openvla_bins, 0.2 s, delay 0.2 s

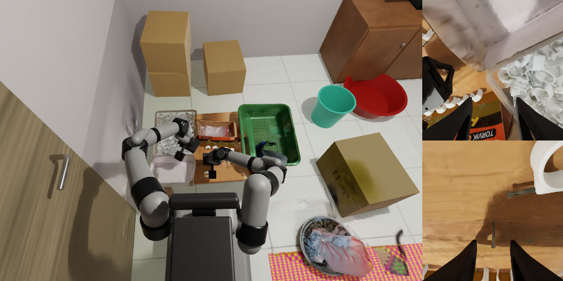R 4 119 1409, -1 21 98, -100 2 -2, 34. L -108 45 1309, 6 42 90, -87 -42 25, 44. Camera 1292, 0 -50 -86

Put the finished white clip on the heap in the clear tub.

151 113 121 144 132 137 135 137 138 126 126 136 145 126
